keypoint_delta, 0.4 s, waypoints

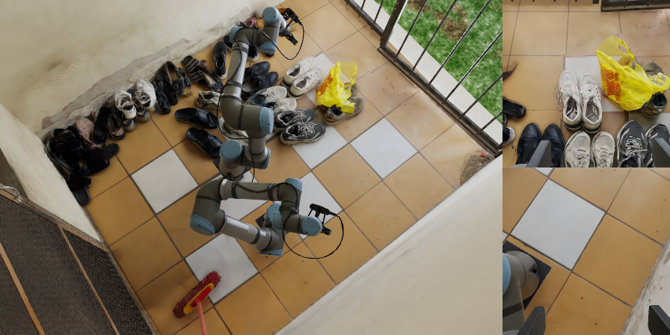R 293 1922 444, 22 95 23, 91 -11 -39, 88. L 202 1842 1422, 40 87 28, 60 -2 -80, 88. Camera 2482, 0 93 36, 100 0 0

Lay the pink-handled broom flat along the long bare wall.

R370524410484512443499499505 L524559649501499500501499500
